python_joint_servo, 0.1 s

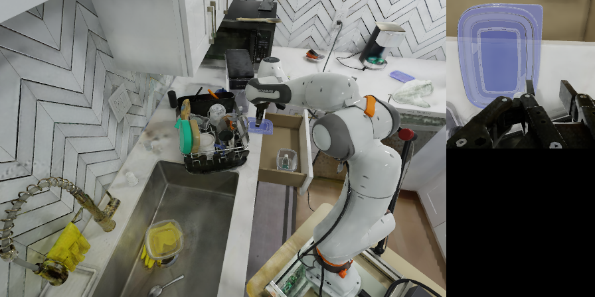R joints -20 15 -1 -104 3 121 -62, 596 -213 76, 3 3 -100, -64 77 0, 34. Camera 51 477 872, 50 -42 -76, -64 -76 0
arm.servo_j([-0.344, 0.254, -0.016, -1.818, 0.059, 2.114, -1.090])
arm.gripper.move(0.034)

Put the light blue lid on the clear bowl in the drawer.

arm.servo_j([-0.338, 0.277, -0.021, -1.786, 0.029, 2.083, -1.084])
